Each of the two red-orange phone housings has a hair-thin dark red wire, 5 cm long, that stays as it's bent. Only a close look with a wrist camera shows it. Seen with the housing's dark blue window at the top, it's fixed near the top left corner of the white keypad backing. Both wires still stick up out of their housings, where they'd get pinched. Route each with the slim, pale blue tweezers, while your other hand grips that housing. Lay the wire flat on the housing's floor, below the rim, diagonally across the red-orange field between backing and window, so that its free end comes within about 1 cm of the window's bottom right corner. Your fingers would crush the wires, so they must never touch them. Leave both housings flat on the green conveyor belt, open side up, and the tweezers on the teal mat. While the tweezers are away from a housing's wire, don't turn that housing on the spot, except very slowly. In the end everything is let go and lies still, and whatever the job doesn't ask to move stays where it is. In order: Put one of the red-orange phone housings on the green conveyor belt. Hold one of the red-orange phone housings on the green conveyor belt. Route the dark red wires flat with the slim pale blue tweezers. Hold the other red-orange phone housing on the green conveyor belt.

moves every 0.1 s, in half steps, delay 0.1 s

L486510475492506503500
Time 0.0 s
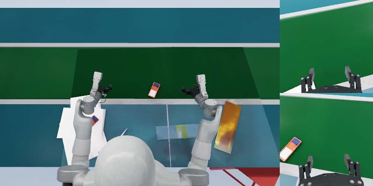C567 R576761377481559579598502522071e570749252 L440763382514561578598501481071e418751258

L471518449485514508500
L467516453487512507500
L467518453489510507500
L466522443487512507500
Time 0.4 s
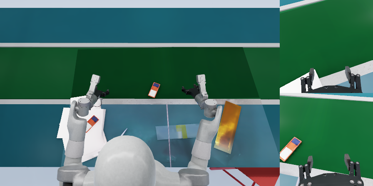C567 R576761377481559579598502522071e570749252 L435766372519569570596503472071e407748254

L460524438485512508500
L474514464492506505500
L472518465493506509500
L475522448487512507500
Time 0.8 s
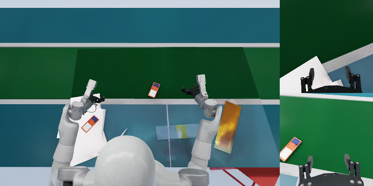C567 R576761377481559579598502522071e570749252 L430769364520574564594504466071e397743249

L464526437485514508500
L474516462490508505500
L476518462490508505500
L473522448488512505500
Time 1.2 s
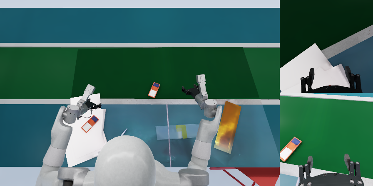C567 R576761377481559579598502522071e570749252 L424774353522581555590504457071e386736244

L460526440487512509500
L476518462491506507500
L478518464490508505500e462454486
L473524450486512505500e452434483
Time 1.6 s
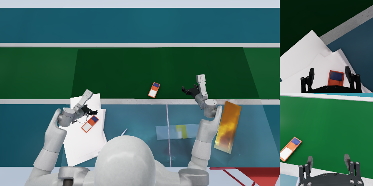C567 R576761377481559579598502522071e570749252 L419777345522585548587504452071e379729239

L458532440485512510500
L476522460490508505500
L476522462490508505500
L473528454488510505500
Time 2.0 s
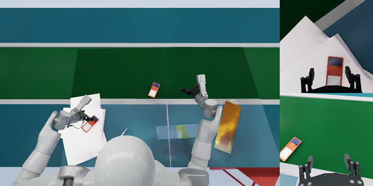C567 R576761377481559579598502522071e570749252 L414782335522589539583503445071e372718236

L469530451487510507500e473442495
L476524462491508507500e478448500
L479524470491506507500
L487526475490506503500
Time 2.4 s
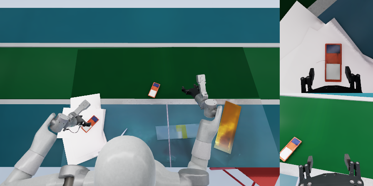C567 R576761377481559579598502522071e570749252 L409786328521593531579503439071e368709235

L490522483492506503500
L491516487494506503500
L493512491496504502500
L491510493496502502500
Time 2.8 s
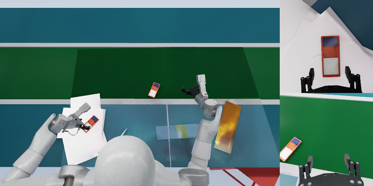C567 R576761377481559579598502522071e570749252 L407791324520595525577501436071e367706237

L493510493496504502500e493482509
L493510493e493480511
L493510493498504502500
L495508494
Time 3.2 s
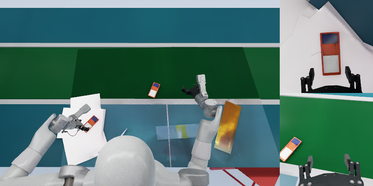C567 R576761377481559579598502522071e570749252 L406793322520595522575500434071e366703238

hold
hold
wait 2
L500504498
L502510498
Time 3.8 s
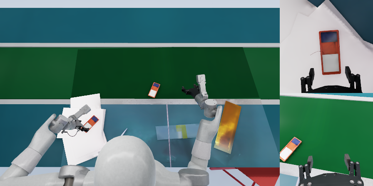C567 R576761377481559579598502522071e570749252 L406793322520595522575500433071e366703238

L502514496
L504514496500498500500
L502512498
L504512496
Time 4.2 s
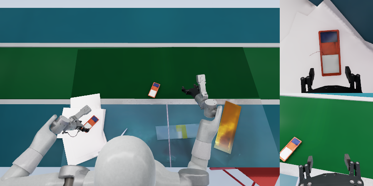C567 R576761377481559579598502522071e570749252 L406795321519595523575501434071e366705238

L502514496
L502516498
L502512498
L502512500
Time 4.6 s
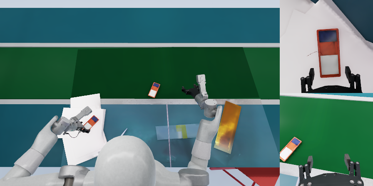C567 R576761377481559579598502522071e570749252 L406798320519596522575500434071e367706238

L502514500500498500500
L502512498e501500506
L500512498e499498506
L498514500
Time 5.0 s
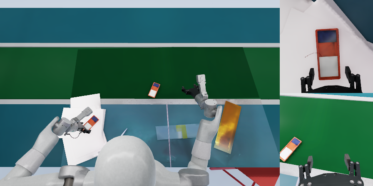C567 R576761377481559579598502522071e570749252 L407801320519596522576500435071e367707238

L500510502
L502506500
L502506500
L502508500
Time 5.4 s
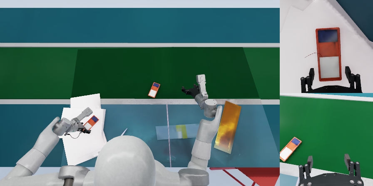C567 R576761377481559579598502522071e570749252 L406803320519596522576500435071e367708238

L502508500
L502508502
L500508500
L502506500
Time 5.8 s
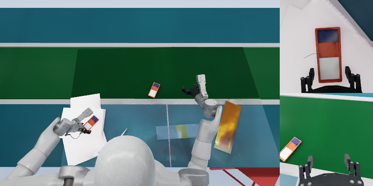C567 R576761377481559579598502522071e570749252 L406804320519596522576500435071e368709238

L502508500
L502508500
L500500500
hold
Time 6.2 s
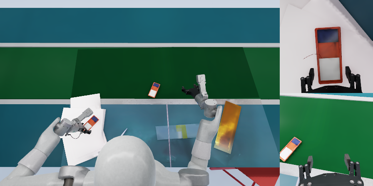C567 R576761377481559579598502522071e570749252 L406805320519596522576500434071e368710238

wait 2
L500496498500500500492
L502492498500500500492
L502496498498500500460
L500498498498500500460
L500500502500500500460
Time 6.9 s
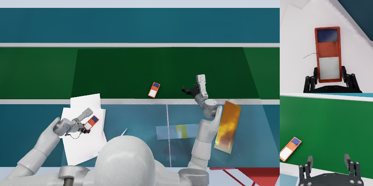C567 R576761377481559579598502522071e570749252 L407804320519596522576500435053e368709238

L500500500500500500460
L500500500500500500460
L516484502500494500490
L532470503500490500490
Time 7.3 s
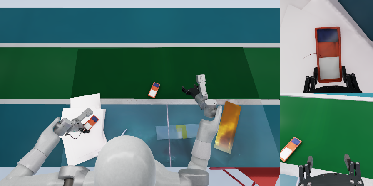C567 R576761377481559579598502522071e570749252 L407803320518596522576500435053e368710238

L555470507502486498490
L567476507500480498490
L567482505500482498490
L567482511504484498490e525544512
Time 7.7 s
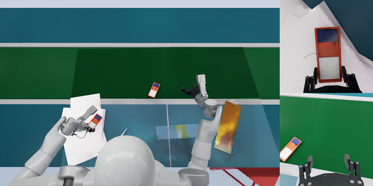C567 R576761377481559579598502522071e570749252 L416799321515596523584501445053e372718238

L571486511502480498490e511518533
L573488509500482500490
L547490507502490500490
L551492507502490498490
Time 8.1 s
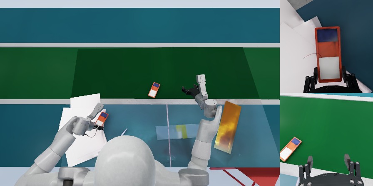C567 R576761377481559579598502522071e570749252 L429796322512596526590500457053e377726242

L561494508500480500490e544550520
L581492508500480498490e555558527
L579492510502480498490
L579494510502480498490
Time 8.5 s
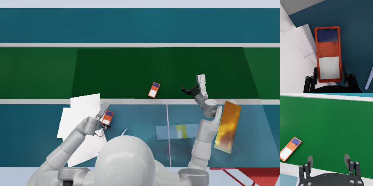C567 R576761377481559579598502522071e570749252 L441796324507596527596501471053e385734247

L579496506500480498490e530514557
L579498508500480498490e485456608
L568498513502482502490
L562496516504482504490
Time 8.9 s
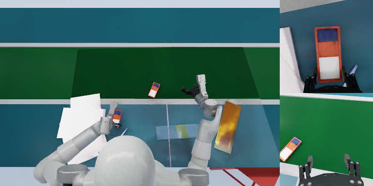C567 R576761377481559579598502522071e570749252 L458796324505596528599498487053e390734262

L566496514502482504490e528420638
L566496518502482504490e551426628
L566494522504482504490
L570498517504482502490
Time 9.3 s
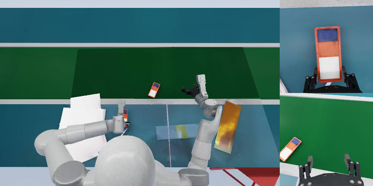C567 R576761377481559579598502522071e570749252 L474796326499596528600499505053e399720289

L571502511502482502490
L571504511500482502490e588468560
L572504513502480502490
L572506513502480502490
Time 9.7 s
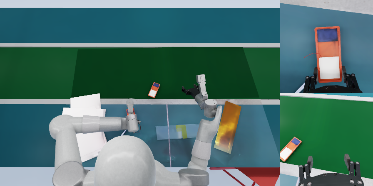C567 R576761377481559579598502522071e570749252 L486797328495596528598500519053e413714301

L567508507500482500490
L541504506502490500490
L532508503502490500490
L535512505500488500490
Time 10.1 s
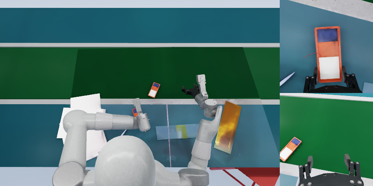C567 R576761377481559579598502522071e570749252 L498798330492596528595500530053e428714305

L536510502498490500490
L528510499498492500490
L524508500500494500490
L518510498500494500490
